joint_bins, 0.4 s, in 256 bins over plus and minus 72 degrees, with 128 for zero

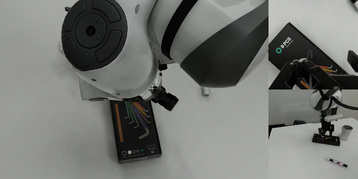R joints 22 56 -16 -73 14 106 -6, 630 121 79, -36 -6 -93, -16 99 0, 68. Camera 824 280 576, -30 -34 -89, -75 67 0

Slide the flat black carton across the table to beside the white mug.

126 135 122 133 137 152 163 253
